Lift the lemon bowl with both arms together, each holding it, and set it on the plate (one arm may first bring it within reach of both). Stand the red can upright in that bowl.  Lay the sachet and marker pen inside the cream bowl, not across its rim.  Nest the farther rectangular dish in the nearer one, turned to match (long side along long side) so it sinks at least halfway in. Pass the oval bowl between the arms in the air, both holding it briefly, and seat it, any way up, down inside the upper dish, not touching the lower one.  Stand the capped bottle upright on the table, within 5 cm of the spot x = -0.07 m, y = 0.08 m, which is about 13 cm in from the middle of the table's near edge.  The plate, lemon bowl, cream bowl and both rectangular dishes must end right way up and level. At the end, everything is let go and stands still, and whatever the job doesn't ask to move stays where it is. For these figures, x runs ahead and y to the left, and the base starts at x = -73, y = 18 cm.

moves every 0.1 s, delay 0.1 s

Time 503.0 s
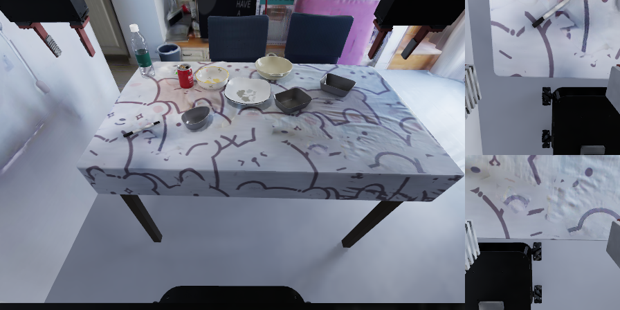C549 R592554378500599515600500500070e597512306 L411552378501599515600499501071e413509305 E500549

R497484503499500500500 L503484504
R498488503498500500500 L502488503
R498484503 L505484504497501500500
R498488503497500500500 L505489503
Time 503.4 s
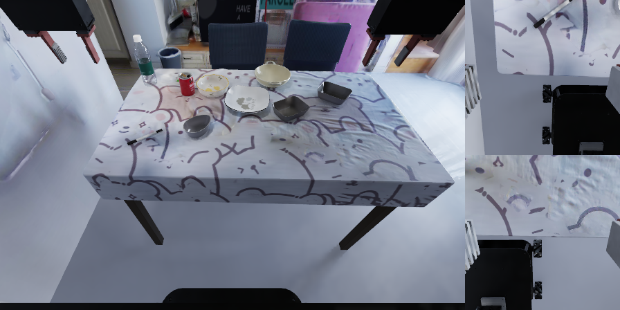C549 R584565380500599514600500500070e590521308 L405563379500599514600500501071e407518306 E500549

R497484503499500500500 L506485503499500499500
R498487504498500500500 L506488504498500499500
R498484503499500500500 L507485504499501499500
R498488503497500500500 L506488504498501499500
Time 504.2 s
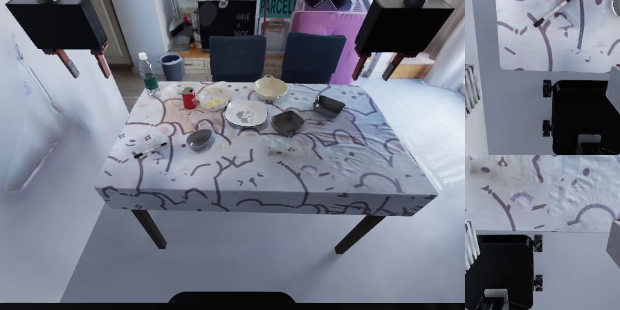C550 R588576381500599511600500501070e595528310 L411575378500599511600500502071e414525306 E500549

Re499505499
Re499506499
Re499506499
Re499505499
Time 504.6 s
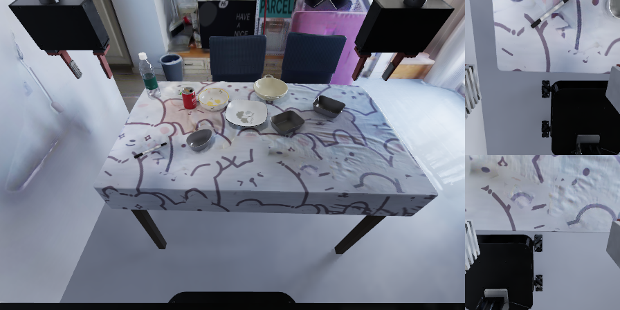C550 R588576381500599510600500501070e595528310 L412575379500599511600500502071e414527306 E500549

Re499505499
Re499505499 Le499499496
Re499505499 Le499498496
Re499505499
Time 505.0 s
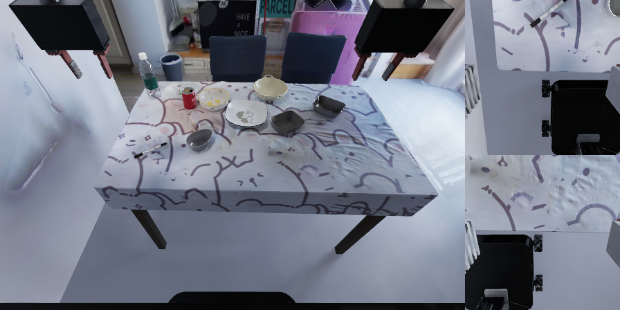C550 R588576381500599510600500501070e595528310 L412575378500599511600500502071e414528306 E500549

Re499505499
Re499505499
Re499505499
Re499505499
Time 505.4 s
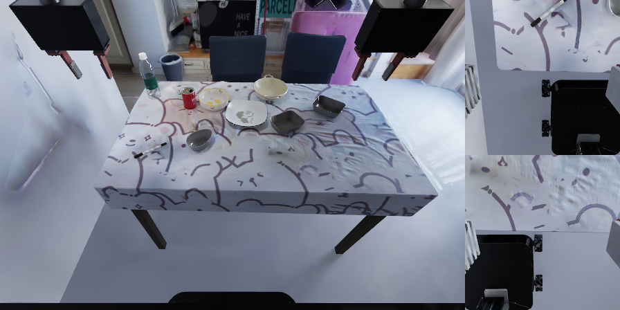C550 R588576381500599510600500501070e595528310 L412575378500599511600500502071e414528306 E500549

Re499505499
Re499505499
B505500500
B510500500
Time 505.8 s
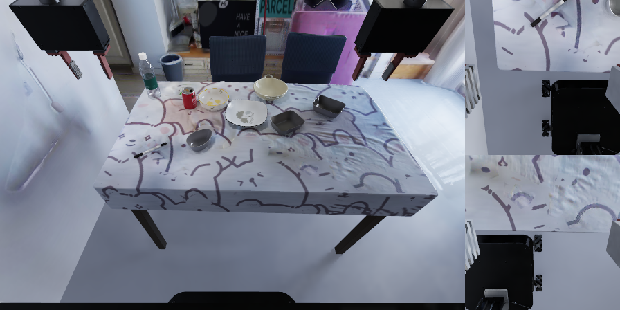C550 R588576381500599510600500501070e595528310 L412575378500599511600500502071e414528307 E500549

B515500500
B518500500
B519501500
B519501500
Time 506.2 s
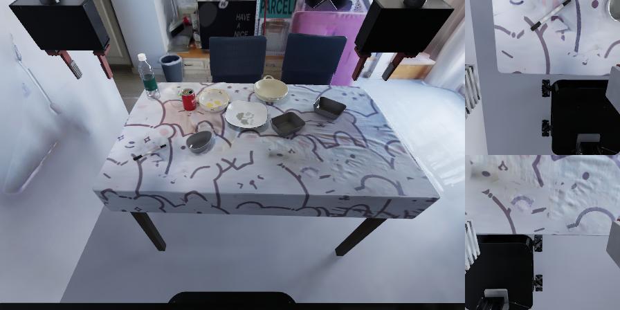C549 R590577382500599510600500500070e596529310 L414576381500599511600500500071e414528309 E500549

B519501500
B520501500
B520501500
B520501500
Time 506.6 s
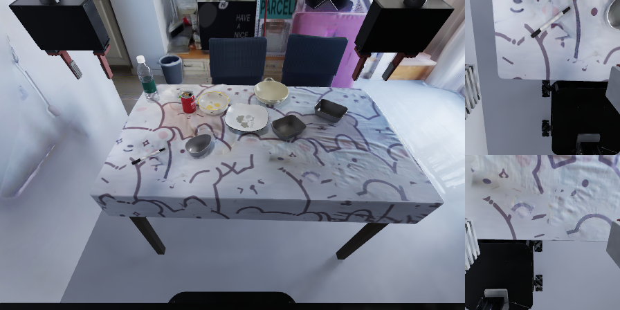C549 R588574380500599510600500499070e594526308 L412573381500599511600500499071e412526309 E500549

B519501500
B519501500
B519501500
B519501500
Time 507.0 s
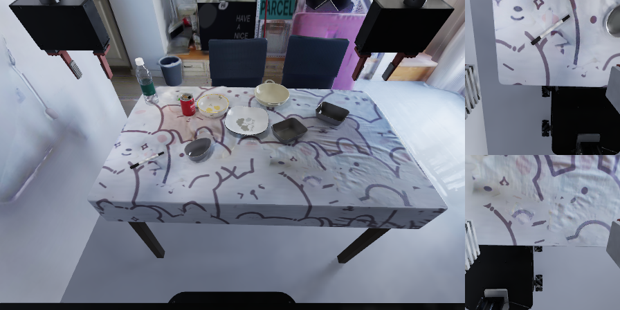C549 R587573380500599510600500500070e594525309 L411572379500599511600500501071e412524307 E500549

B519501500
B519501500
B519501500
B519501500
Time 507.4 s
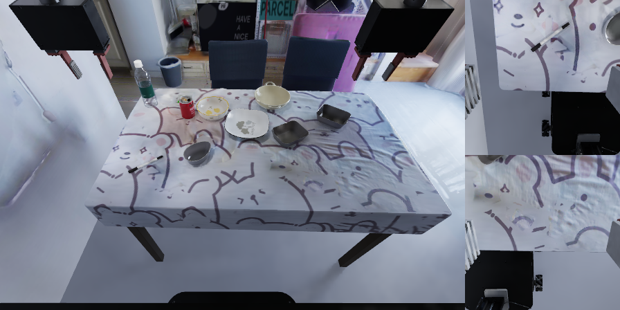C549 R591572382500599510600500499070e596523310 L415571383500599511600500500071e415523311 E500549

B519501500
B519501500
B519501500
B519501500
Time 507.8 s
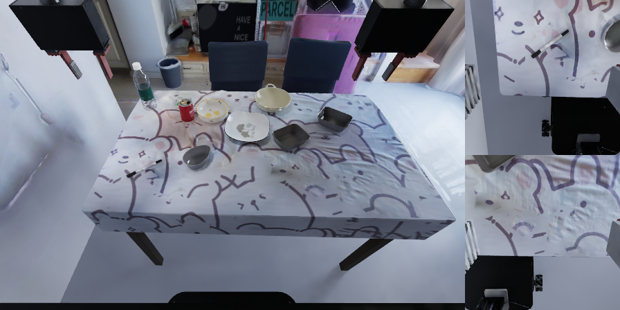C549 R589574381500599510600500500070e595526309 L413574381500599511600500500071e414526309 E500549

B519502500
B520502500
B520502501
B520501500
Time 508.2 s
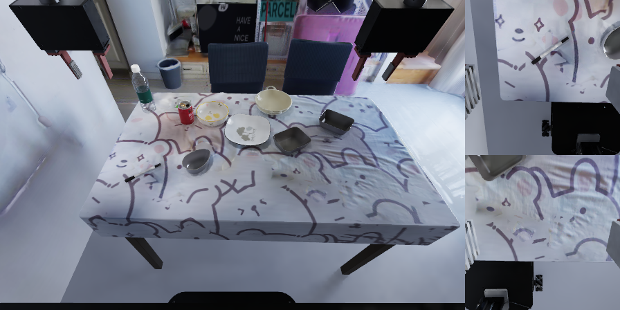C548 R586574383500599510600500499070e592526311 L410573384500599511600500500071e410525312 E500549

B519501500
B519501500
B519501500
B519501500
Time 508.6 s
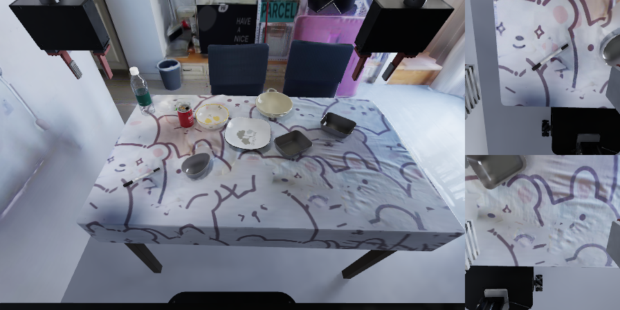C548 R588574384500599510600500501070e595526312 L412573382500599511600500501071e413526310 E500549

B519501500
B519501500
B519501500
B519501500
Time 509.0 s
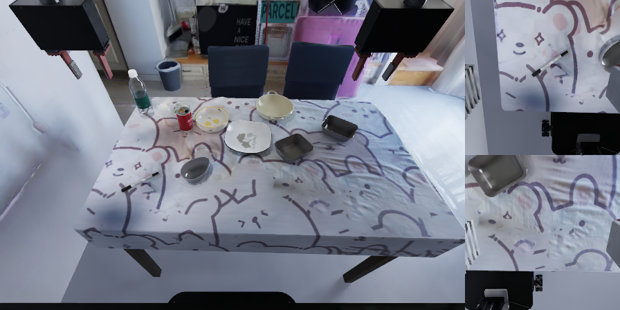C549 R588574381500599510600500499070e594526310 L412573383500599511600500499071e412525311 E500549

B519501500
B519501500
B520501500
B520501500
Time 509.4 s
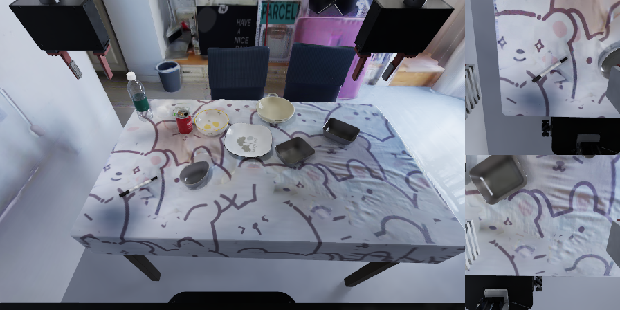C549 R587574385500599510600500499070e593525314 L411573385500599511600500500071e411525314 E500549

B520502500
B519502500
B519502500
B519501500
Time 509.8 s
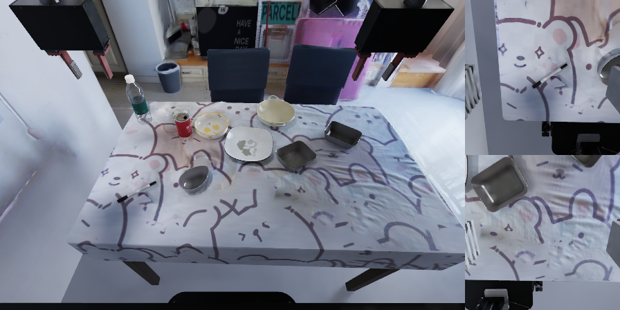C549 R589576383500599510600500501070e596528312 L413575380500599511600500502071e415527308 E500549

B519501500
B519501500
B519501500
B519501500
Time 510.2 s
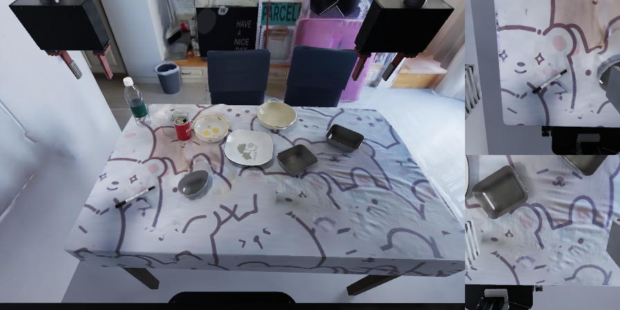C548 R585573381500599510600500500070e592525310 L409572381500599511600500500071e410524309 E500549

B519501500
B519501500
B519501500
B520501500
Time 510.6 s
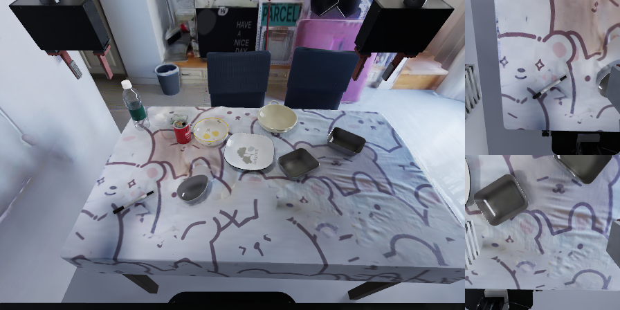C549 R591574380500599510600500500070e597525308 L415573380500599511600500500071e416525308 E500549

B520501500
B520501500
B519501500
B519501500
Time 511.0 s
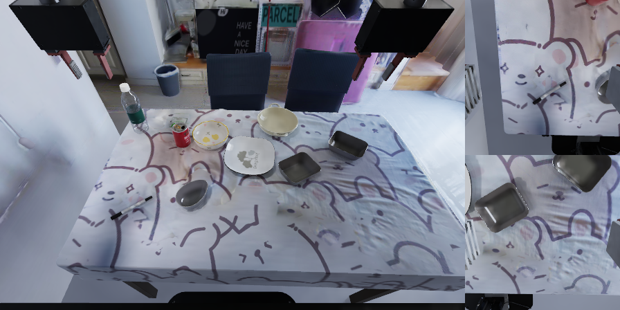C548 R588573383500599510600500500070e594525311 L412572383500599511600500500071e412525311 E500549

B519502500
B519502500
B519502500
B519501500
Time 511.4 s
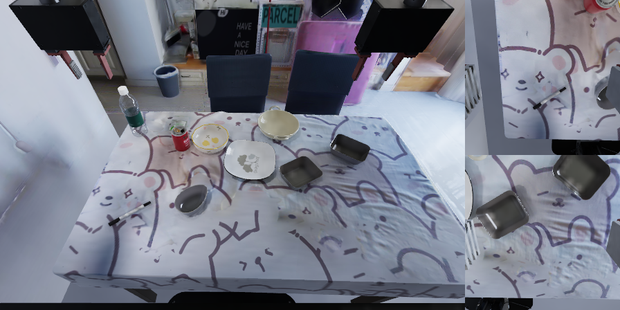C549 R587574382500599510600500500070e593526310 L411574382500599511600500500071e412526310 E500549

B519501500
B519501500
B519501500
B520501500
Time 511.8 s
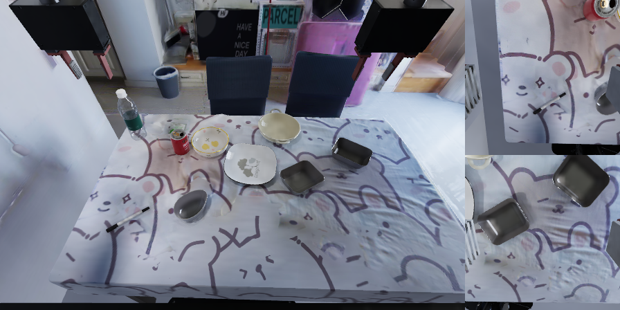C549 R588575380500599510600500500070e594527308 L412574380500599511600500500071e412527308 E500549

B520501500
B520501500
B519501500
B519501500
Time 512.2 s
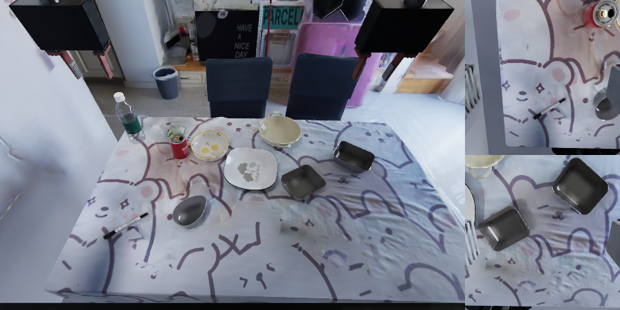C549 R588574383500599510600500500070e595526311 L412573382500599511600500501071e413526310 E500549

B519501500
B519501500
B519501500
B519502500
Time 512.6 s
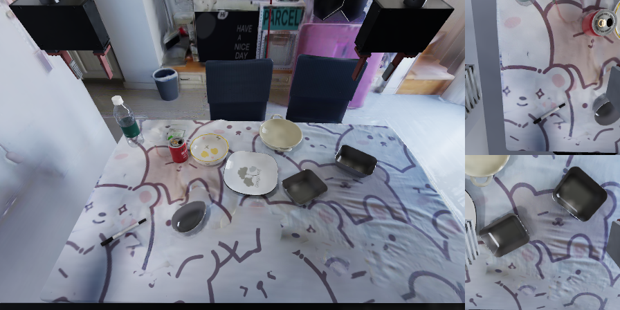C549 R587576381500599510600500499070e593528310 L411575382500599511600500500071e412528310 E500549

B519502500
B519502500
B519501500
B519501500
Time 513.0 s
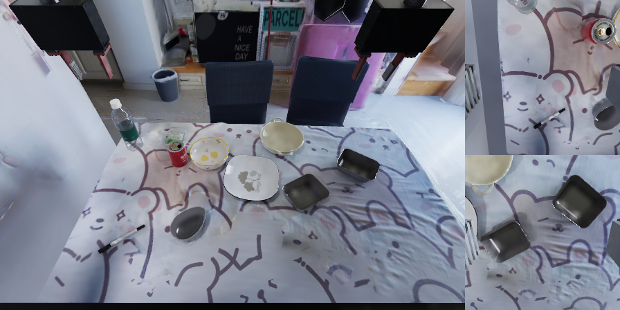C548 R587574382500599510600500501070e594526311 L411573380500599511600500501071e413525309 E500549

B519501500
B520501500
B520501500
B520501500
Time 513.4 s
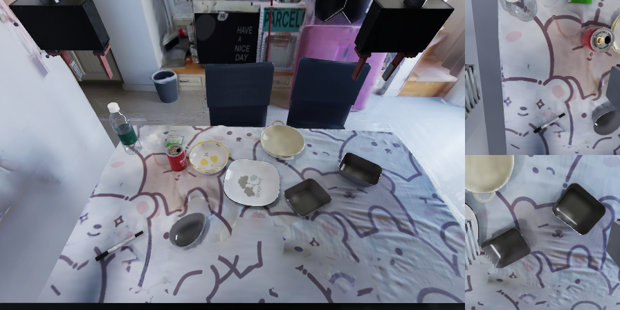C549 R587575382500599510600500500070e593527310 L411574381500599511600500500071e412526310 E500549

B519501500
B519501500
B519501500
B519501500
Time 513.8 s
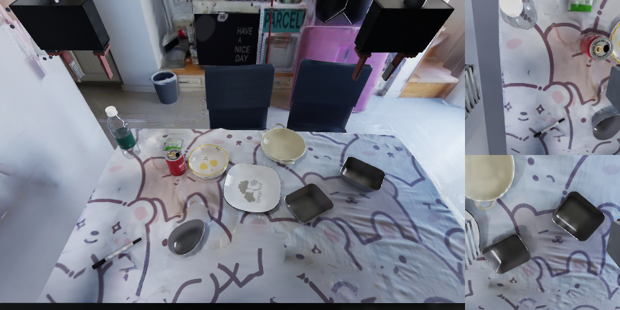C549 R587575385500599510600500499070e593527313 L411574385500599511600500500071e411526313 E500549

B519501500
B519501500
B519501500
B519502500
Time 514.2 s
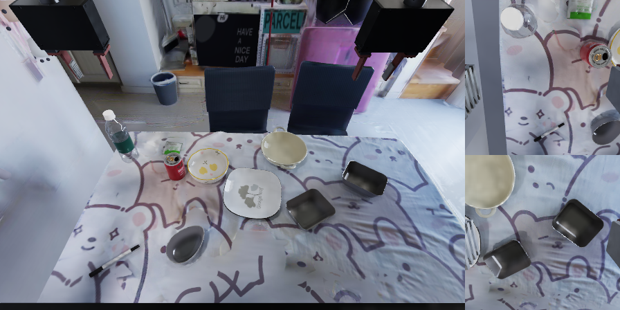C549 R583577383500599510600500501070e591529312 L408576380500599511600500502071e409528308 E500549

B519502500
B519502500
B520501500
B520501501
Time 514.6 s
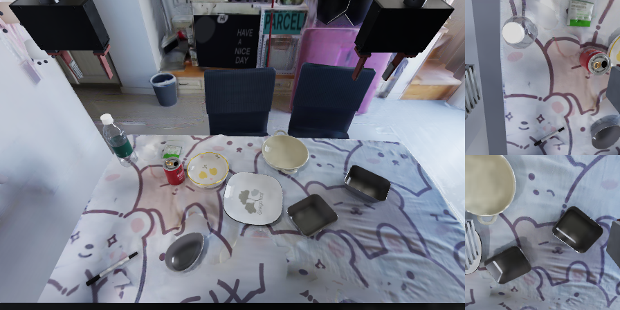C549 R588574380500599510600500500070e594526309 L412573380500599511600500500071e412525308 E500549

B520501501
B519501500
B519501500
B519501500
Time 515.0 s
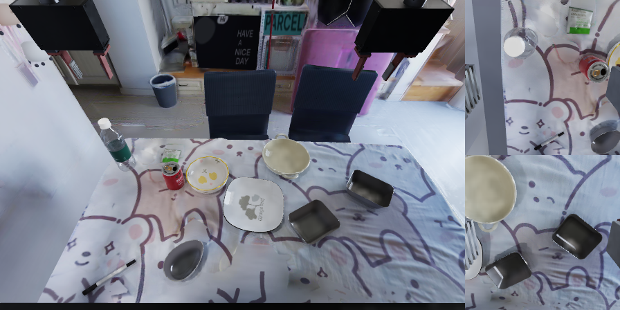C549 R585574382500599510600500500070e592525310 L410573382500599511600500500071e410525310 E500549

B519501500
B519501500
B519501500
B519501500
